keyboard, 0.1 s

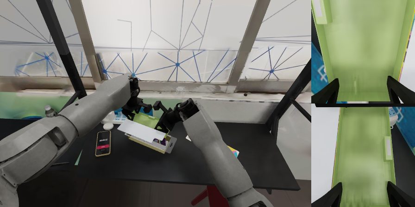R 14 583 526, -60 75 28, 43 1 90, 60. L -121 584 591, 0 100 0, -43 0 -90, 63. Base. Camera 747, 0 64 76, 100 1 0

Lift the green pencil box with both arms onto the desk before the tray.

R> a1 f1 s2 z13 L> a1 s2 z9
